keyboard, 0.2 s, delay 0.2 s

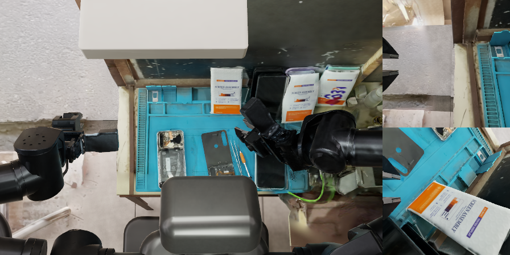R 138 1227 272, -42 81 42, 71 0 70, 24. L -290 1194 283, 0 86 51, 0 51 -86, 16. Camera 1302, 0 98 22, 100 0 0

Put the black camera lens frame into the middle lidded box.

R> d30 f3 s3 q5 l1
